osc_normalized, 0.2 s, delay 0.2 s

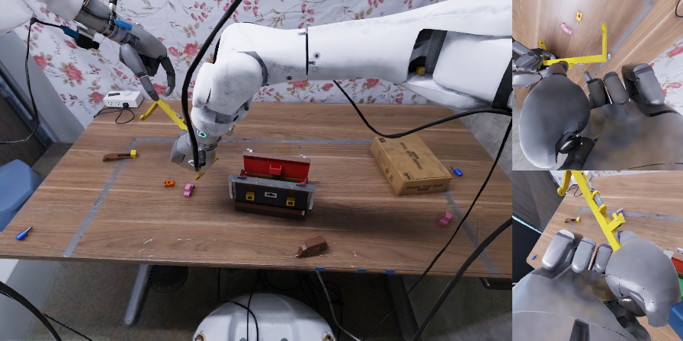R 544 162 175, 91 16 -39, 39 -67 63, 3, tips -34 -155 229, -35 -166 230, -13 -138 139, 5 -143 129, 24 -149 124. L 597 260 292, -30 -4 -95, 93 -21 -29, 38, tips -58 144 226, -57 190 226, -25 148 130, -6 153 123, 13 163 111. Camera 39 18 617, 69 2 -73, 1 -100 -1

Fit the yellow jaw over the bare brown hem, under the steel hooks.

[0.020, 0.081, -0.072, -0.026, -0.008, 0.048, 1.00, 0.000, 0.000, 0.000, 0.000, 0.000, 0.000, 0.000, 0.000, 0.000, 0.000, 0.000, 0.000, 0.000, 0.000, 0.000, 0.016, -0.002, -0.086, 0.075, -0.013, -0.060, 0.14, 0.000, 0.000, 0.000, 0.000, 0.000, 0.000, 0.000, 0.000, 0.000, 0.000, 0.000, 0.000, 0.000, 0.000, 0.000]
